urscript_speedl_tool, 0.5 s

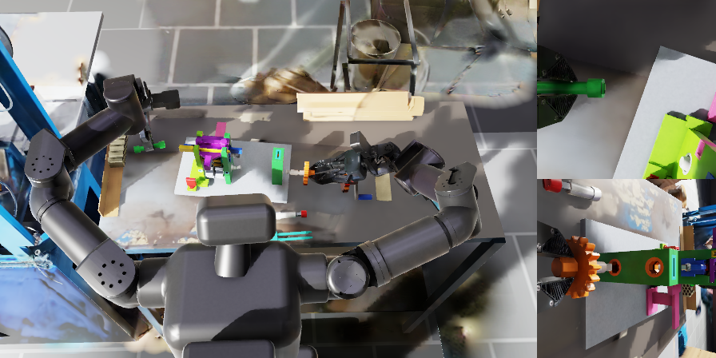R 137 1217 761, -86 50 8, 10 0 100, 22. L -375 1187 848, 1 100 -2, 23 -2 -97, 14. Camera 1276, 0 85 52, 100 0 0

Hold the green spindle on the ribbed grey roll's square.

speedl(in_tool([0.000, 0.000, 0.000, 0.00, 0.00, 0.00]), a=5) # right
rq_move(233) # right
speedl(in_tool([0.008, 0.007, -0.230, 0.01, -0.01, 0.26]), a=5) # left
rq_move(255) # left
